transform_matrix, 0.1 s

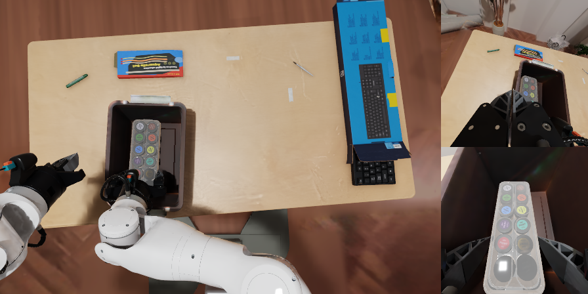R 436 229 65, 52 5 -85, -2 -100 -7, 81. L 476 342 236, 57 -8 -82, 16 -97 21, 0. Camera 444 18 875, 9 -1 -100, 0 -100 1
right matrix: 0.854 -0.019 0.521 0.436 -0.054 -0.997 0.052 0.229 0.518 -0.073 -0.852 0.065; gripper: 0.081
left matrix: 0.810 0.156 0.565 0.476 0.245 -0.966 -0.083 0.342 0.533 0.206 -0.821 0.236; gripper: 0.000

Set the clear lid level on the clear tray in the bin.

right matrix: 0.841 -0.019 0.540 0.437 -0.056 -0.997 0.053 0.229 0.538 -0.075 -0.840 0.062; gripper: 0.041
left matrix: 0.811 0.157 0.564 0.476 0.245 -0.966 -0.083 0.342 0.532 0.206 -0.821 0.236
